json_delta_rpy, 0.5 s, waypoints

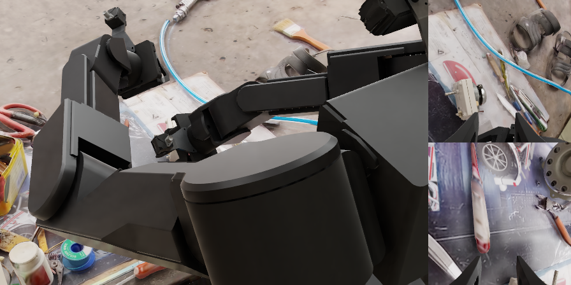R 569 33 54, 45 51 -73, 86 -4 51, 30. L 629 13 191, 30 -68 -67, -50 -71 51, 31. Camera -296 421 945, 65 -37 -67, -49 -87 0

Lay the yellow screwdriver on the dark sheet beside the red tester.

{"right": {"position": {"x": -19.7, "y": -41.8, "z": 28.3}, "rotation": {"roll": 10.0, "pitch": 5.3, "yaw": -27.7}}, "left": {"rotation": {"roll": 0.1, "pitch": 0.0, "yaw": 0.0}, "grip": 0.30}}
